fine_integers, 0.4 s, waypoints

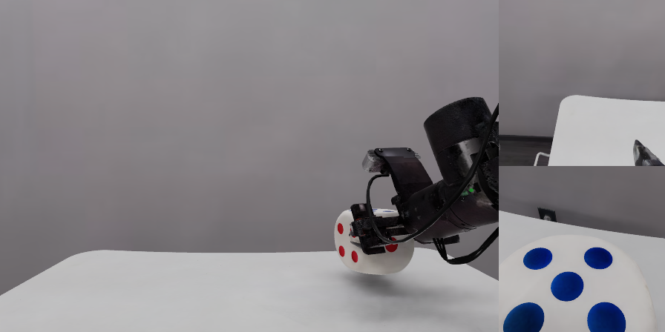R 415 -181 75, 85 27 -45, 31 -95 0, 73. L 248 299 215, 99 -1 -13, 0 -100 1, 88. Camera -37 -5 195, 100 2 -4, 1 -100 -1
41490,-18103,7453,-25162,-4005,-15502,7300,24821,29905,21539,23501,80,20658,8780

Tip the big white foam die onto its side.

41075,-18220,7537,-25873,-4002,-14580,6210,24821,29906,21550,23497,81,20662,8780
